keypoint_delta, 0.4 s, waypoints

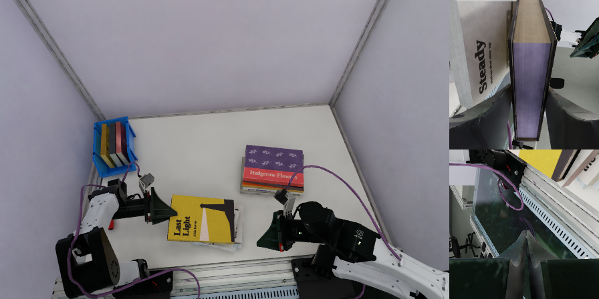R 87 750 168, -85 49 19, 52 77 38, 0. L -190 808 272, 94 27 22, 29 -96 -3, 32. Camera 976, -2 84 54, 100 2 0

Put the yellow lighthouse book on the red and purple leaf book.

R500500500 L502490497493511506515450502
